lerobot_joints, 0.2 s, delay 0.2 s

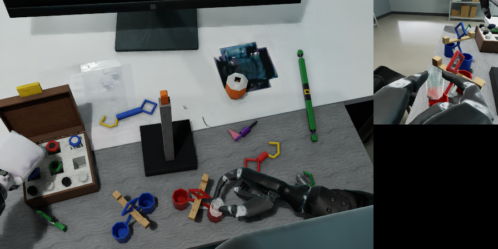R joints -31 -45 59 -20 36 10 -10, 334 -30 104, -22 94 -25, 97 23 -1, 17, tips 3 91 172, 5 133 184, -7 91 119, -27 92 121, -46 95 119. L joints -43 64 -45 -1 48 -9 -21, 489 336 89, 19 19 -96, 75 -66 2, 35, tips 14 101 164, 16 159 170, 22 103 108, 41 105 108, 58 110 104. Camera 107 80 868, 47 -10 -88, -20 -98 0
{"right_j1.pos": -30.9, "right_j2.pos": -44.8, "right_j3.pos": 58.7, "right_j4.pos": -19.8, "right_j5.pos": 35.6, "right_j6.pos": 10.0, "right_j7.pos": -9.7, "right_grip.pos": 18, "right_thumb_x.pos": 3.1, "right_thumb_y.pos": 90.6, "right_thumb_z.pos": 172.2, "right_index_x.pos": 5.1, "right_index_y.pos": 132.8, "right_index_z.pos": 183.8, "right_middle_x.pos": -7.4, "right_middle_y.pos": 90.9, "right_middle_z.pos": 119.2, "right_ring_x.pos": -27.5, "right_ring_y.pos": 92.1, "right_ring_z.pos": 121.2, "right_little_x.pos": -45.8, "right_little_y.pos": 95.0, "right_little_z.pos": 119.3, "left_j1.pos": -43.0, "left_j2.pos": 64.0, "left_j3.pos": -45.4, "left_j4.pos": -1.2, "left_j5.pos": 47.9, "left_j6.pos": -9.0, "left_j7.pos": -21.0, "left_grip.pos": 37, "left_thumb_x.pos": 13.7, "left_thumb_y.pos": 100.5, "left_thumb_z.pos": 164.4, "left_index_x.pos": 16.0, "left_index_y.pos": 159.4, "left_index_z.pos": 170.4, "left_middle_x.pos": 21.7, "left_middle_y.pos": 102.7, "left_middle_z.pos": 107.9, "left_ring_x.pos": 41.2, "left_ring_y.pos": 105.1, "left_ring_z.pos": 108.2, "left_little_x.pos": 57.9, "left_little_y.pos": 109.7, "left_little_z.pos": 104.5}

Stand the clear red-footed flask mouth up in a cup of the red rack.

{"right_j1.pos": -31.2, "right_j2.pos": -45.0, "right_j3.pos": 59.1, "right_j4.pos": -18.9, "right_j5.pos": 35.6, "right_j6.pos": 9.0, "right_j7.pos": -9.7, "right_grip.pos": 7, "right_thumb_x.pos": 3.1, "right_thumb_y.pos": 90.5, "right_thumb_z.pos": 172.3, "right_index_x.pos": 5.1, "right_index_y.pos": 132.8, "right_index_z.pos": 183.8, "right_middle_x.pos": -7.4, "right_middle_y.pos": 90.9, "right_middle_z.pos": 119.2, "right_ring_x.pos": -27.5, "right_ring_y.pos": 92.1, "right_ring_z.pos": 121.2, "right_little_x.pos": -45.8, "right_little_y.pos": 95.0, "right_little_z.pos": 119.3, "left_j1.pos": -44.5, "left_j2.pos": 64.2, "left_j3.pos": -49.0, "left_j4.pos": -0.4, "left_j5.pos": 47.7, "left_j6.pos": -8.2, "left_j7.pos": -19.9, "left_grip.pos": 44, "left_thumb_x.pos": 13.7, "left_thumb_y.pos": 100.8, "left_thumb_z.pos": 164.3, "left_index_x.pos": 16.0, "left_index_y.pos": 158.9, "left_index_z.pos": 170.4, "left_middle_x.pos": 21.7, "left_middle_y.pos": 102.7, "left_middle_z.pos": 107.9, "left_ring_x.pos": 41.2, "left_ring_y.pos": 105.1, "left_ring_z.pos": 108.2, "left_little_x.pos": 57.9, "left_little_y.pos": 109.7, "left_little_z.pos": 104.5}
